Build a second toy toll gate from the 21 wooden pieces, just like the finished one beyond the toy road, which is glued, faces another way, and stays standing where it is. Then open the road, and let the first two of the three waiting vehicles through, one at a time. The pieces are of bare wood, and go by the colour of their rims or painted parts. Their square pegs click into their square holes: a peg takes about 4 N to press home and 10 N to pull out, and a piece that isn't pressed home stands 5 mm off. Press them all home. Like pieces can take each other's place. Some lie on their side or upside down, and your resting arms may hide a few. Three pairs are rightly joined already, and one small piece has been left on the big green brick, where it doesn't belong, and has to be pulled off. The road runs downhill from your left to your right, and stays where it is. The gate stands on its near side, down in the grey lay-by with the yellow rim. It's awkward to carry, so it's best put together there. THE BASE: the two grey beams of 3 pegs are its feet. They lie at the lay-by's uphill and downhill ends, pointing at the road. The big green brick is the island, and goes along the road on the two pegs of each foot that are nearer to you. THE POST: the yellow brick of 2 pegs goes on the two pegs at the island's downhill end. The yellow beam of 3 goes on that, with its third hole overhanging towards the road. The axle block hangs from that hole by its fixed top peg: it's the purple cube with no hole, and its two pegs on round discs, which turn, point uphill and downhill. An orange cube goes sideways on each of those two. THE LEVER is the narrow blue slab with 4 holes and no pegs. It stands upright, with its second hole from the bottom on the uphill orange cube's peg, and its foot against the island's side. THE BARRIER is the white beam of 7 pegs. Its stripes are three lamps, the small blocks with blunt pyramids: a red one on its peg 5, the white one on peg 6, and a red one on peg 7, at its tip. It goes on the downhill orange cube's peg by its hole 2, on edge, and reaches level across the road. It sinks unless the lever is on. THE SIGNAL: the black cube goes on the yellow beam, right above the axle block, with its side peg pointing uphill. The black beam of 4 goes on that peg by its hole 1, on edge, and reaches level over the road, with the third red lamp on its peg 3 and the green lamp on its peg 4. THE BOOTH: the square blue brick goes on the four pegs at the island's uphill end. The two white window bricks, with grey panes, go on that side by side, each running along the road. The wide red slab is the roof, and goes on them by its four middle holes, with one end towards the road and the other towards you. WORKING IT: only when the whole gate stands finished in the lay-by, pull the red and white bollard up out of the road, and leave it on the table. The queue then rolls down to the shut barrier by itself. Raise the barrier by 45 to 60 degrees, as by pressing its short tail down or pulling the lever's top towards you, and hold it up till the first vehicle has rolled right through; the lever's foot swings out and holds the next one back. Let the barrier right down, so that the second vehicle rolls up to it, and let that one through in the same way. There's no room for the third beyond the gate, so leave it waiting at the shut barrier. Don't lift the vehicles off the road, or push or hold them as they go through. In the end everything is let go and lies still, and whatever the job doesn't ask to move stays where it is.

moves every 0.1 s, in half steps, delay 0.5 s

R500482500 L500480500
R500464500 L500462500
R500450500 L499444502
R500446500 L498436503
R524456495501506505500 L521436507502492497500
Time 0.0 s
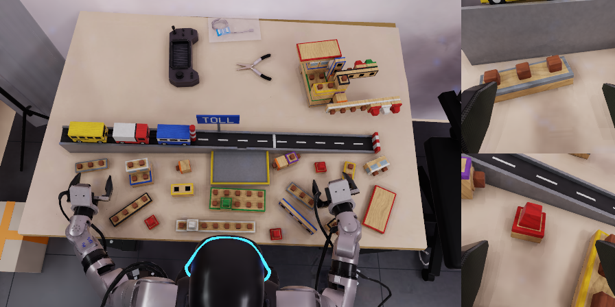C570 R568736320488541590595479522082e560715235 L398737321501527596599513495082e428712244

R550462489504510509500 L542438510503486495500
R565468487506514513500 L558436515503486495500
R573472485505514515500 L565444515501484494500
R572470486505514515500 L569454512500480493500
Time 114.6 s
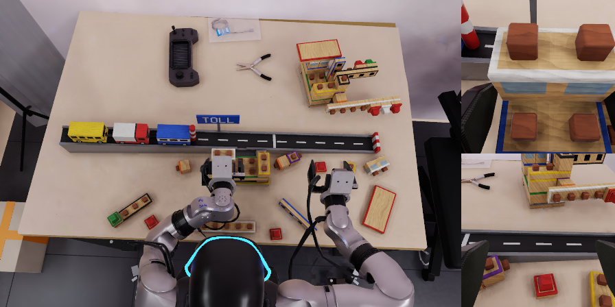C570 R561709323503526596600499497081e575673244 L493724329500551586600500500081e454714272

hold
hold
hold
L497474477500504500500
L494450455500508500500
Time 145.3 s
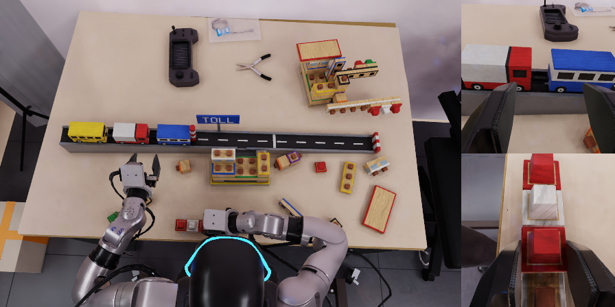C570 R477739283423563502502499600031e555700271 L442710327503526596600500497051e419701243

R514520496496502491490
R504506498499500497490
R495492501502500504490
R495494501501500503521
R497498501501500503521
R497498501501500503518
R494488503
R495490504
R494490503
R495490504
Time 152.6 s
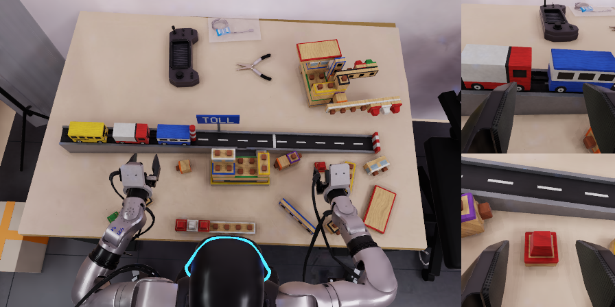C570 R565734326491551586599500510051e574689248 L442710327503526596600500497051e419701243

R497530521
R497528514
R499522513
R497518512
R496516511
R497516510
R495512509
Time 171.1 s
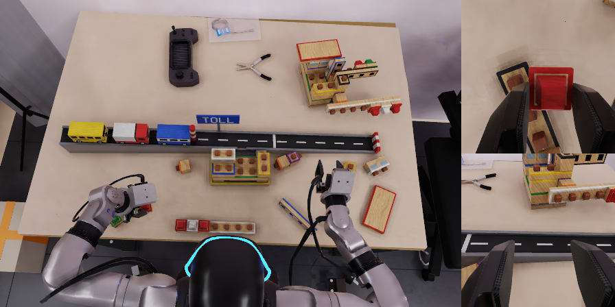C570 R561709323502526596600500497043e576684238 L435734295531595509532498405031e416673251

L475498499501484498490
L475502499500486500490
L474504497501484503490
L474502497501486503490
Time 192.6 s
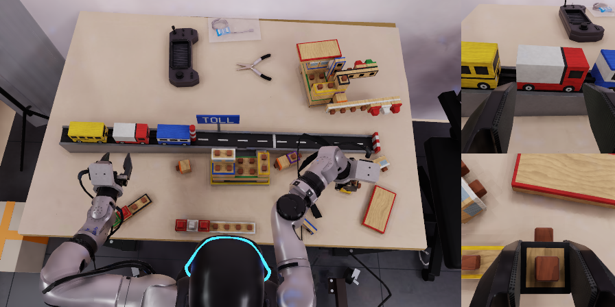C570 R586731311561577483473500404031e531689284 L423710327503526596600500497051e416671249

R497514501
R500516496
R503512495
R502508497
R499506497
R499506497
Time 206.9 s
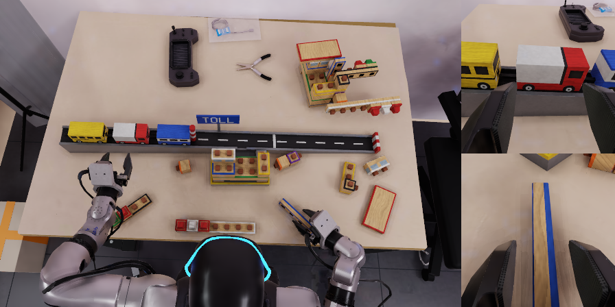C570 R544738292438550561570500571040e555717221 L423710327503526596600500497051e416671249

R497502501500500500460
R496502500501500498475
R496504500500500500485
R496502500500498500485
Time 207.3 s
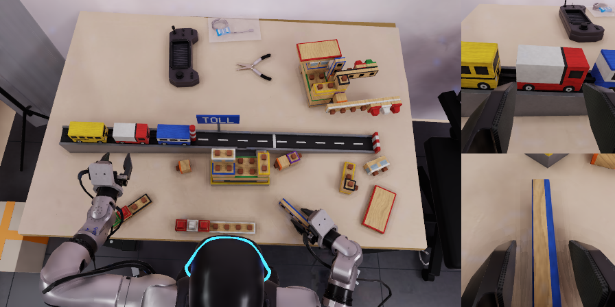C570 R544740292439551561570501571040e554717222 L423710327503526596600500497051e416671249

R498502499500498500485
hold
hold
hold
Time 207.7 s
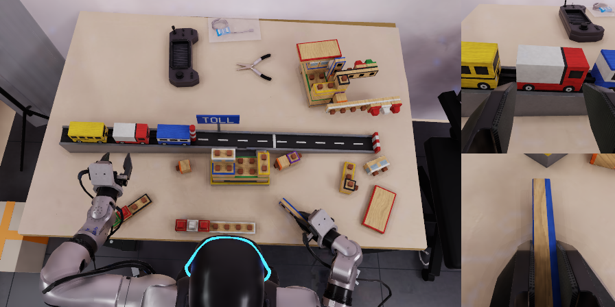C570 R544740292439551561571500571016e554717222 L423710327503526596600500497051e416671249

hold
R490472497500494500490
R482442495500488500490
R462448490500474500490
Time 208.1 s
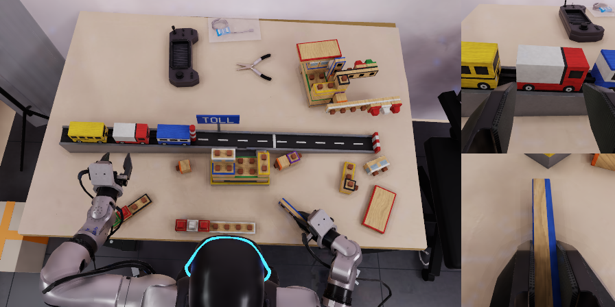C570 R544740292439550561570499571016e555717222 L423710327503526596600500497051e416671249

R449472485502464501490
R441496482500460500490
R445500483500462500490
R460502486501470498490e521486512
R475512491501482498490e519486504
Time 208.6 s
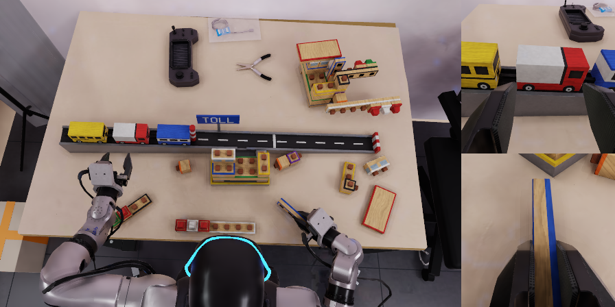C570 R541734292435551556565499576016e556716223 L423710327503526596600500497051e416671249

R484516496502490501490
R489518498502494504490
R496516500
R497514501
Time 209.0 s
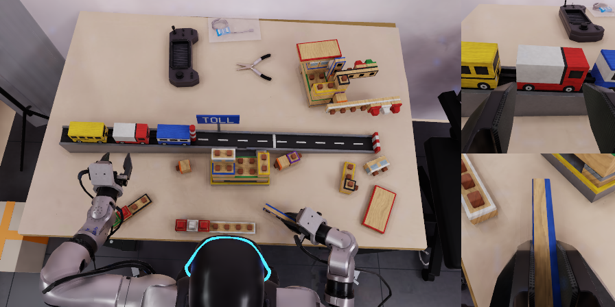C570 R532734289425552540547500588016e558715225 L423710327503526596600500497051e416671249

R496512502503496499490
R496512502e506496506
R496508502e507494504
R499502502
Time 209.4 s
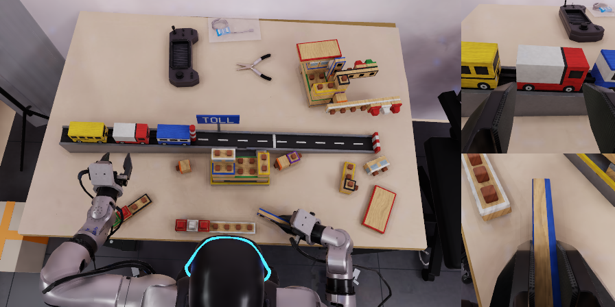C570 R530738288422551536543501591016e560714225 L423710327503526596600500497051e416671249

hold
hold
hold
hold
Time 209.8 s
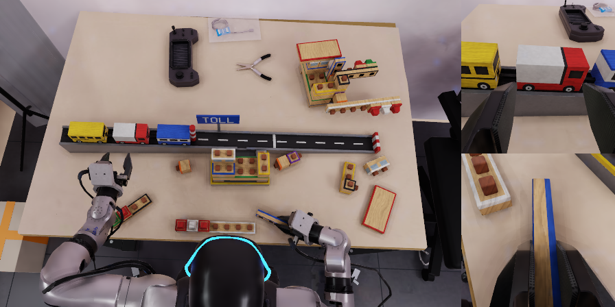C570 R529740288422551535541499591016e559715226 L423710327503526596600500497051e416671249

R503502499498500499521
R503500499498500499521
R500500500500500500516
hold
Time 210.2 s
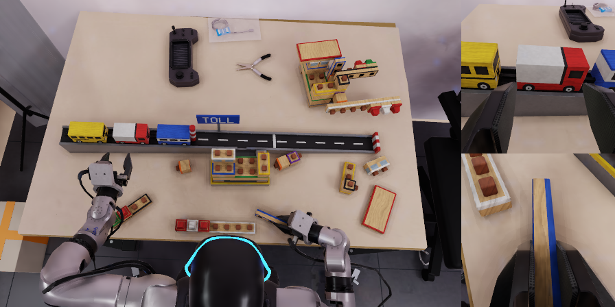C570 R529740288421551535541499591016e560714226 L423710327503526596600500497051e416671249

hold
hold
hold
hold
hold
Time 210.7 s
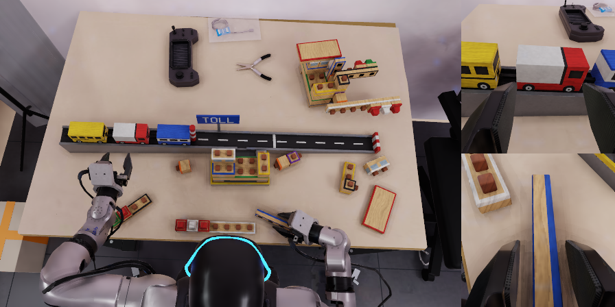C570 R529741288422552535541500591035e560714226 L423710327503526596600500497051e416671249

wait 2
R523478500496500491500
R547456499494500483500
R560450504488498472500
R562456513487498467500
R559474522484500463520
R553486524484502463520e540436543
R552498525483502461511e534434545
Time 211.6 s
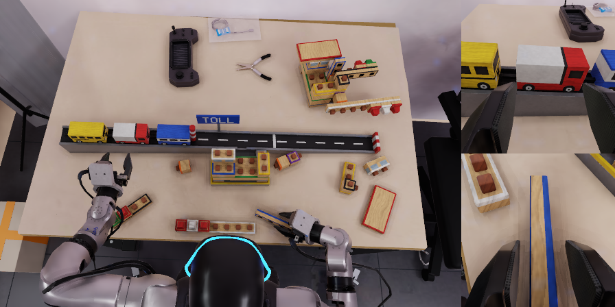C570 R533737288425556534540499592035e563711227 L423710327503526596600500497051e416671249

R552500523483502461500
R550500526482502462500
R555502525482502460500
R559502525483502458500
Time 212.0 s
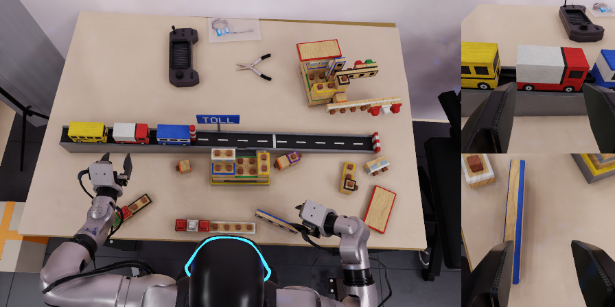C570 R542731291438574527537497593054e570702233 L423710327503526596600500497051e416671249

R561504521481502457500e501450547
R563502522482504455500e497454549
R565502519482504455500
R563504518481504457500
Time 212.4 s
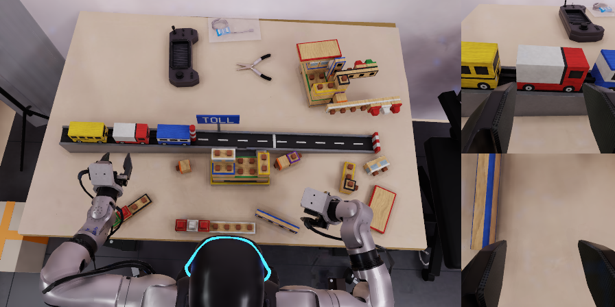C570 R550730296457588519534496594055e574692242 L423710327503526596600500497051e416671249

R568500523482504455500
R567496524485504454500
R569494524486502453500e481476545
R567492524486502453500e478474543
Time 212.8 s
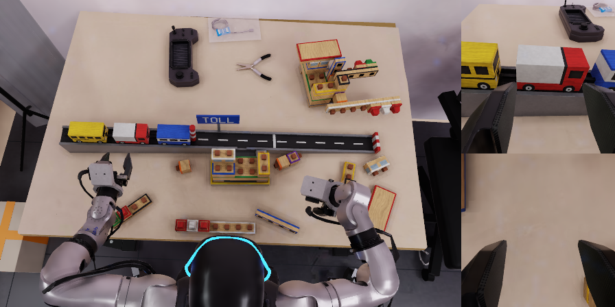C570 R558729301480597510531496595055e573686252 L423710327503526596600500497051e416671249

R565492523485502454500
R551498511490504469500
R549492512492504470500
R543486518495504472500
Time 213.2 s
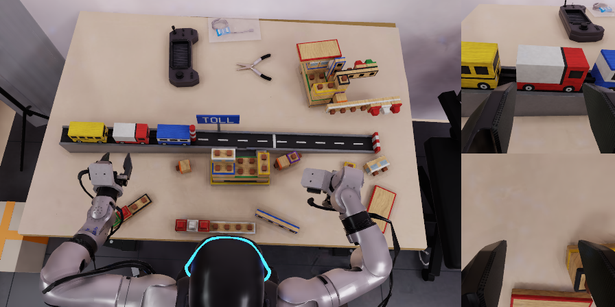C570 R566729305505600501528498596055e570684260 L423710327503526596600500497051e416671249

R544482520496504470500
R534488513498504480500
R530486512498504483500
R527486513500504484500e486480517
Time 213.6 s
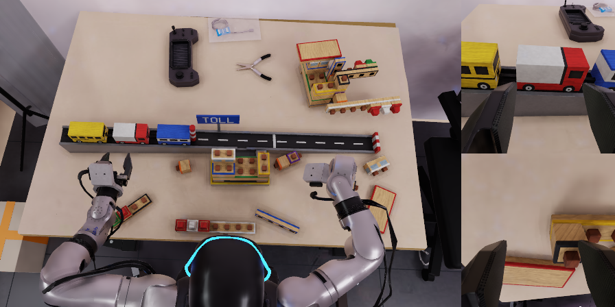C570 R573729308525597493526501597055e567681266 L423710327503526596600500497051e416671249

R526484515499502481500e483476518
R526486510497504485500
R528490507497504485500
R528486511500504484500
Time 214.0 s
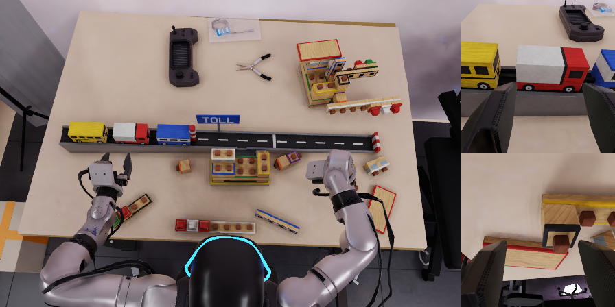C570 R578729310536592489526501597055e564680270 L423710327503526596600500497051e416671249

R523484513503504488500
R516482512505504491500
R514482508506504494500
R511484509506502494500
